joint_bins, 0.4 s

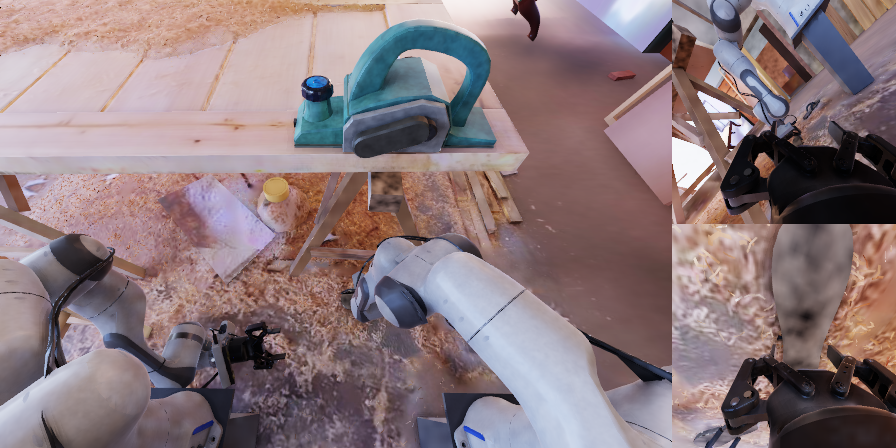R joints 34 98 -7 -84 21 181 93, 441 -173 15, 6 -10 -99, 99 17 5, 88. L joints 44 95 -6 -110 -56 104 60, 207 174 239, 12 -99 8, -69 -14 -70, 88. Camera 58 -1 1151, 55 1 -84, 1 -100 -1

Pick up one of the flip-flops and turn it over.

128 128 128 128 128 128 128 255 128 128 128 128 128 128 128 255
